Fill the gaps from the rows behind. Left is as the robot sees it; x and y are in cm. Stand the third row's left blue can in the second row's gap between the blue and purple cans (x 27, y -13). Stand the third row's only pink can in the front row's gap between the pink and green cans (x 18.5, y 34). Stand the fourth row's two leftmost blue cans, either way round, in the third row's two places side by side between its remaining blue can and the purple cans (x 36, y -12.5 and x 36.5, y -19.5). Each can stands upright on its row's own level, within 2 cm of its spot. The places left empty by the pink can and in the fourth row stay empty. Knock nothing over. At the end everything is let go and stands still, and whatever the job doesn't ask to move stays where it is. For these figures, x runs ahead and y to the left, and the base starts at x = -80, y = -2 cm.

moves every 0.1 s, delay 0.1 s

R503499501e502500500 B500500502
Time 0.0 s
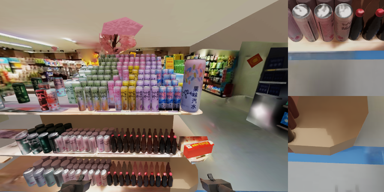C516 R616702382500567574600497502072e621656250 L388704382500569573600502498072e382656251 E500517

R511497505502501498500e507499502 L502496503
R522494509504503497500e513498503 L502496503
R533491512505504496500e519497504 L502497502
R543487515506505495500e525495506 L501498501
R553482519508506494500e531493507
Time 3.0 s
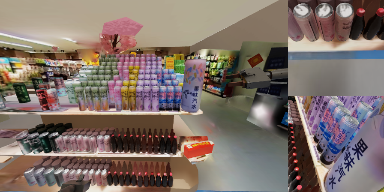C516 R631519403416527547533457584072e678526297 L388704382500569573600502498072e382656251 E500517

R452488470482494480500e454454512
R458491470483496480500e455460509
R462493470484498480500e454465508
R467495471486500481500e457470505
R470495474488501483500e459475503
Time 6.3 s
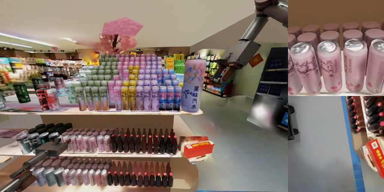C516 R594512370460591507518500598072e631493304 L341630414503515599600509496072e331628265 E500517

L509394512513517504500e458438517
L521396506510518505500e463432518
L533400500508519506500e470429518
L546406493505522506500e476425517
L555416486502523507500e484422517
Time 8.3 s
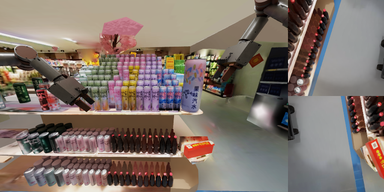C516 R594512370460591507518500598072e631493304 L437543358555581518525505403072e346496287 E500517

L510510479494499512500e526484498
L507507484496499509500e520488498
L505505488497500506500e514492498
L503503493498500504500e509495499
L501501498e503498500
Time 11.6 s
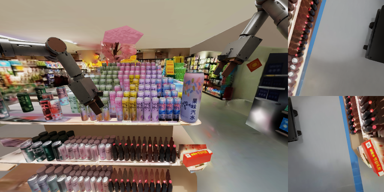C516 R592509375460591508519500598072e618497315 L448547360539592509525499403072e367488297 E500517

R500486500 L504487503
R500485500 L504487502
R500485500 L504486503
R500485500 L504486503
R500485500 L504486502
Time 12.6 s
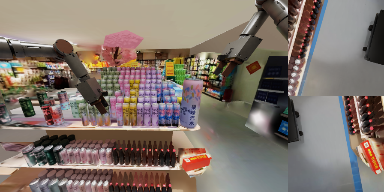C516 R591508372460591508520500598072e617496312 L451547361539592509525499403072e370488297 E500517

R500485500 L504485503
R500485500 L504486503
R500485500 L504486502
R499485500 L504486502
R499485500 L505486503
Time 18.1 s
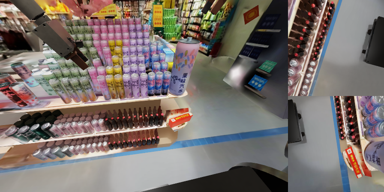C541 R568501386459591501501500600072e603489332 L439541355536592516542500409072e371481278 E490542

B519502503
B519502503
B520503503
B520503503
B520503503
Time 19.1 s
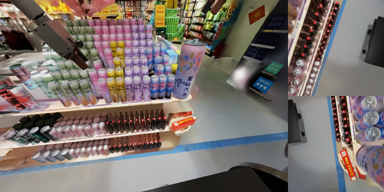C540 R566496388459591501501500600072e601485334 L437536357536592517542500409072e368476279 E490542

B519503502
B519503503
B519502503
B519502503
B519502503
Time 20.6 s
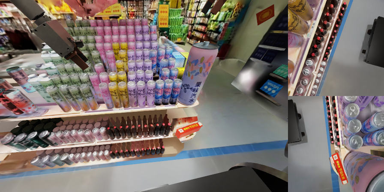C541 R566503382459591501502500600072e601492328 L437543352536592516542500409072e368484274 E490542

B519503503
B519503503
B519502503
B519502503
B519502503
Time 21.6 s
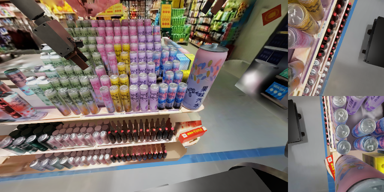C541 R562502384459591501501500600072e597491330 L433542353536592517542500409072e365483275 E490542

B519503503
B519502503
B519502503
B519502503
B519502503
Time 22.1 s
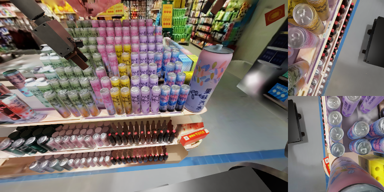C541 R564502384459591500501500600072e600491331 L436543352536592517542500409072e368483275 E490542

B519503503
B519503503
B519503503
B519502503
B519502503
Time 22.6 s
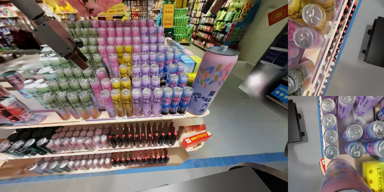C540 R566502383459591501501500600072e602491329 L438542351536592517542500409072e370483274 E490542

B519502503
B520502503
B520502503
B520502502
B519503503
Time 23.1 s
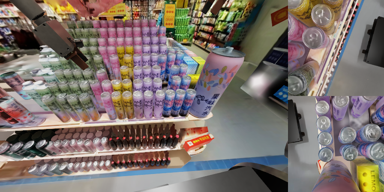C541 R562502384459591501502500600072e597491330 L433542354537592516541500409072e364482277 E490542

B519503503
B519503503
B519502503
B519502503
B519502503
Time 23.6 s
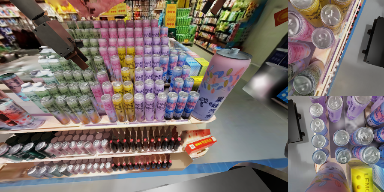C541 R567504384459591501501500600072e602493330 L438544353536592517542500409072e370484276 E490542

B519502503
B519502503
B520502503
B520502503
B520503503
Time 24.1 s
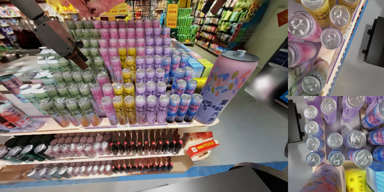C541 R565500384459591501501500600072e601489330 L437540352536592517542500409072e369481274 E490542

B519503503
B519503503
B519502503
B519502503
B519502503
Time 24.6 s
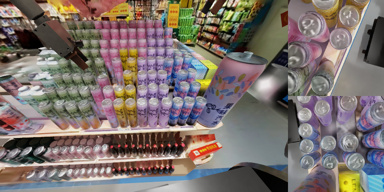C541 R566501383459591500501500600072e601490330 L437541351536592517542500409072e369482274 E490542

B519502503
B519502502
B519502503
B519503503
B520503503
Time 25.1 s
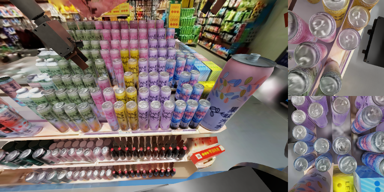C541 R565502382459591501502500600072e600491328 L436542352537592516541500409072e367483275 E490542

B520503503
B520502503
B519502503
B519502503
B519502503
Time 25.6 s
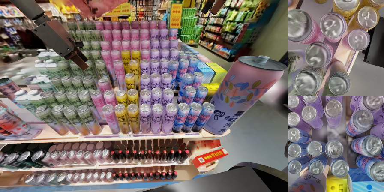C541 R565497384459591501501500600072e601486330 L437537353536592517542500409072e369477275 E490542

B519502503
B514502502
B509502501
B505502501
hold
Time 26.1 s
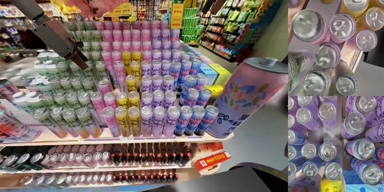C541 R565501381459591500500500600072e601490328 L436541349536592517543500410072e369482271 E490542

hold
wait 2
L506513510500499500500e508501506
L517544531500497499500e527505521
L519569545499496500500e540511532
L510559534499496502500e533512527
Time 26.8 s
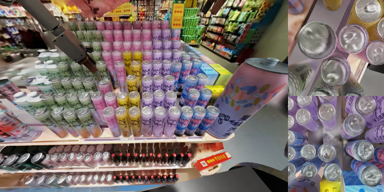C541 R565501381459591500500500600072e601490328 L442552358538591519545500411072e375483276 E490542

L503526513e514505511
L500506501
hold
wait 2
L500511501e500502503
L500532502e499507509
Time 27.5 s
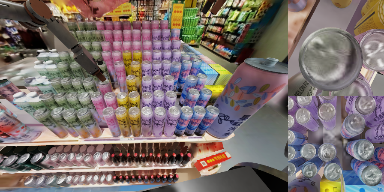C541 R565501381459591500500500600072e601490328 L444565364535592519547500412072e383486282 E490542

L500536501e499508510
L499517499e500504505
L500503499
hold
hold
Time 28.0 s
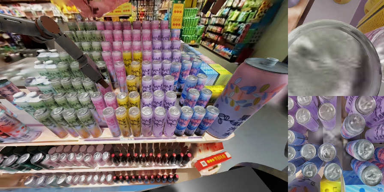C541 R565501381459591500500500600072e601490328 L444575364535592518547500412072e382488284 E490542

hold
R500500501e499501501
R499502502e501500500
R497504504501500499500e505497498
R496505506e507495495
R496507507502500499500e508494494
R494511509503501498500e513491490
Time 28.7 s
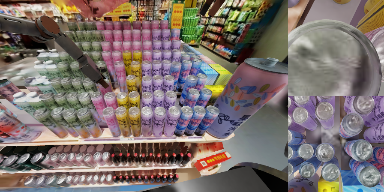C541 R563503383460592501500499600072e603489327 L444575364535592518547500412072e382488284 E490542

R497515507502501497500e513492490
R497517508e513493491
R498521507501500499500e515493490
R499526506502501498500e518492488
R500531503e519492486
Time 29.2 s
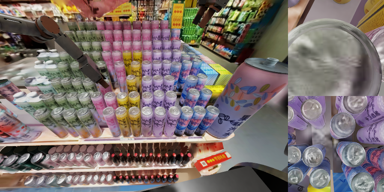C541 R560514388463593506501494600072e610485321 L444575364535592518547500412072e382488284 E490542

R502533502e518493487
R504537498499501500500e519494486
R505539495499502500500e519494485
R507540492499502501500e519494485
R508540489498502501500e518495486
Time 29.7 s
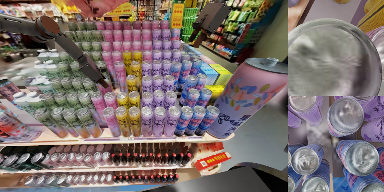C541 R561534388464593507504494600072e620482314 L444575364535592518547500412072e382488284 E490542

R508539486498502501500e517496487
R508538484498502502500e516497487
R508534483498502502500e514498489
R508531484498502501500e512499490
R506527485498501501500e510499492
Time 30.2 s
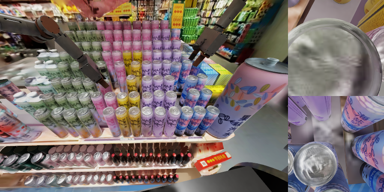C541 R565555380461592505508498600072e629480308 L444575364535592518547500412072e382488284 E490542

R505522487498501501500e508499494
R504515490e506499495
R502507495e504499497
R501502498e502499498
hold
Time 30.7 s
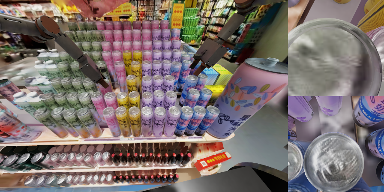C541 R567564375460592503509500600072e632480305 L444575364535592518547500412072e382488284 E490542

hold
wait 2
R501513501e500502503
R502538501e499505509
R504543499e498505510
R502521499e499502505
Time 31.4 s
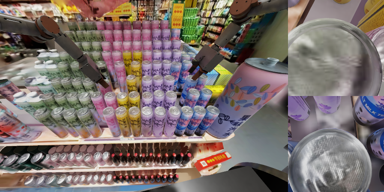C541 R567573375460591504509500600072e632481307 L444575364535592518547500412072e382488284 E490542

R501505498
hold
hold
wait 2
R500499500500500501460 L499499500500500500460
R500499500500500501460 L500499500500500500460
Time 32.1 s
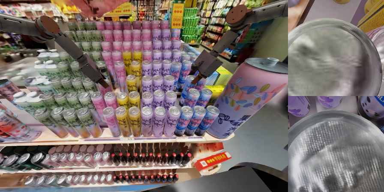C541 R568577375460592503509501600067e632482308 L444575364535592519547500412066e382488284 E490542

R500500500500500500460 L500500500500500500460
R500500500500500500460 L500500500500500500460
R500499500500500500460 L500500500500500500460
R500498500 L500497501
R499498500 L500495502
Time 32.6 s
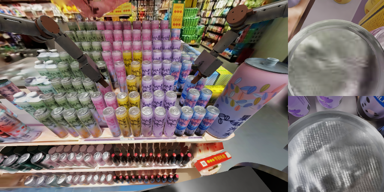C541 R568577375460591503509501600062e632482308 L444575364535592519547500412062e382488284 E490542

R499498501 L500495503
R500498500 L500495502
R500498500 L500496502
R500497500 L500496502
R500498500 L501496502
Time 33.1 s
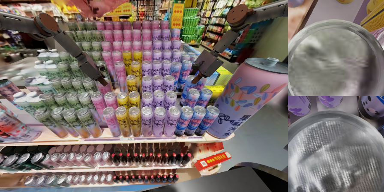C541 R569577374460592503509501600062e632482308 L443573365535592518547500412062e383488285 E490542

R499498500 L501497501
R499498501 L500497501
R500498501 L500497501
L500497501
R499499500 L500497501
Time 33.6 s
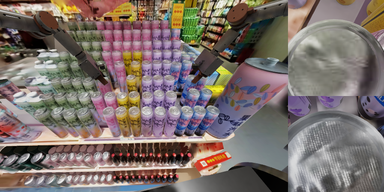C541 R569576374460592503509501600062e632482308 L443572366535592519547500412062e383488285 E490542

R499498500 L501497502
R500498500 L501497502
R500498500 L500497501
L500498501
L500498501
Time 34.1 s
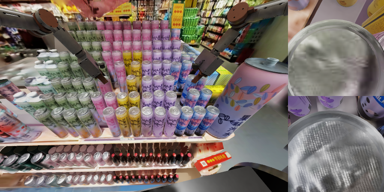C541 R568576374460592503509501600062e632482308 L443571367535592519548500412062e384488285 E490542

R500498500 L500497501
R500498500 L500497501
hold
hold
hold
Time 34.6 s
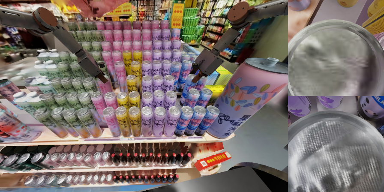C541 R568575374460592503509501600062e632482308 L443570367535592519548500412062e384488285 E490542

hold
L499491503501499500490e502497498
L494468508500496500490e510493494
L491441511500492500490e519489490
L492423508501491500490e523488487
L495418499501493500490e524488487
L499429492502495500490e521490488
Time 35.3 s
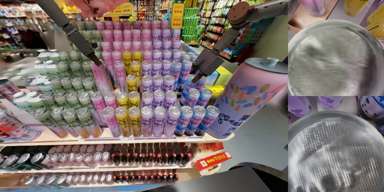C541 R568575374460592503509501600062e632482308 L440543370533592522556500417062e391484281 E490542

L501455492502498501490e513493491
L501483497e505497496
L500498500
hold
hold
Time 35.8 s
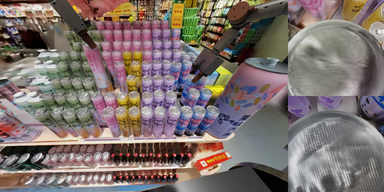C541 R568575374460592503509501600062e632482308 L441527367532592524558501419062e397482278 E490542

hold
hold
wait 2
L499498497e498496496
L498496489e496491487
L497494478500501500490e493484476
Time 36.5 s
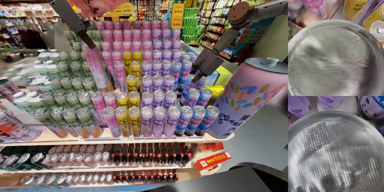C541 R568575374460592503509501600062e632482308 L440527366531592524559501419062e396481276 E490542

L495493467500503500490e491479466
L495494459500504500490e489478459
L495496453500504500490e487479453
L496498449501504500490e487481450
L497501448500505500490e487484450
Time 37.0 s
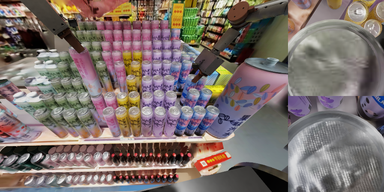C541 R568575374460592503509501600062e632482308 L438526346533592522554501416062e391471257 E490542

L498502450500505500490e489488453
L498505456500504500490e490492458
L499505465501503500490e491495467
L500503480e494497481
L500500492e498499493
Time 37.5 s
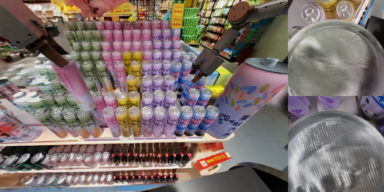C541 R568575374460592503509501600062e632482308 L437528323534592520548502412062e386466236 E490542

hold
hold
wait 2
R496500499 L500506501
R492500498 L500512502
R491500498 L500513501
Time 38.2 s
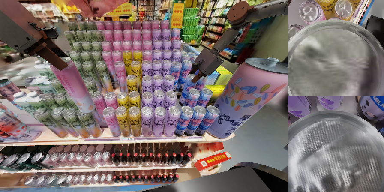C541 R567575374460592503509501600062e631481308 L437530323535592521548502412062e385466235 E490542

R491500498 L500513502
R491499498 L500513502
R491499498 L500514501
R491500498 L500514501
R491500497 L500513501
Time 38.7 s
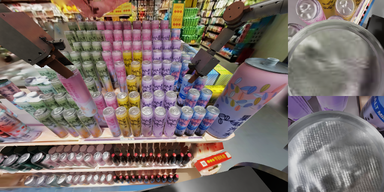C541 R562575373460592503509501600062e628480308 L437537323535592521547502412062e384466236 E490542

R495500498 L500507500
R496500497 L500508501
R494500495 L500512502
R492500494 L500514501
R492500495 L500513501
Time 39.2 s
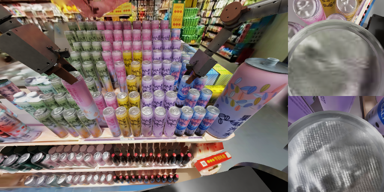C541 R559575371460592503509501600062e626479307 L437543324535592521547502412062e384466237 E490542

R492499495 L500513501
R493499494 L500513502
R493500494 L500514502
R493500495 L500514501
R496500497 L500508500
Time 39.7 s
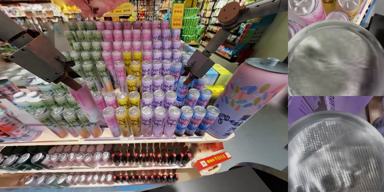C541 R555575368460592503509501600062e624478306 L437550325535592521547502412062e383467240 E490542

R497499496 L500507501
R497499494 L500511502
R497500493 L500514501
R496500493 L500514501
R496499493 L500514501
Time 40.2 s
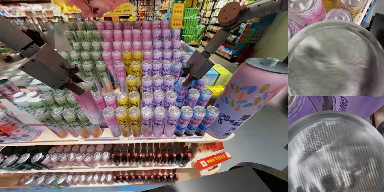C541 R553575365460592503509501600062e623477305 L438556326535591521547502412062e382467242 E490542

R496499493 L500513501
R496500493 L500513501e493503510
R497500493 L500513501e493503510
R498499496 L500508501
R500499496 L500508501
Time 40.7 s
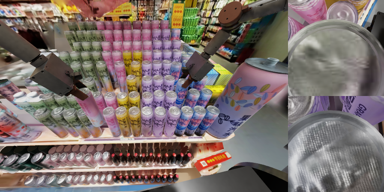C541 R551575362460592503508501600062e622475302 L437563327535592521547502412062e380469247 E490542

R500500493 L500512501
R500500492e497495490 L500514501
R500499493e496495490 L500513501
R501499493 L500513501
R501499492 L500514501
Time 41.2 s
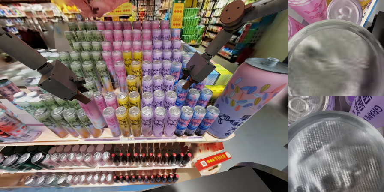C541 R551575358460592503509501600062e621474299 L437570328535592521548502412062e379470250 E490542

R500500492 L500514502e492505512
R500500492 L500514501e492505513
R501499495 L501508500
R500501498 L500507500
R500503497 L500511502
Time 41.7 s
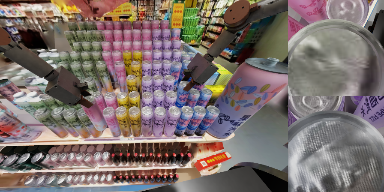C541 R551575355460592503509501600062e621473296 L437576328535592521547502412062e377471255 E490542

R501503497e495497495 L500514501
R500503497e494497494 L500514501
R501504497 L500513501
R501503497 L500514501e492507513
R501503497 L500514501e491507514
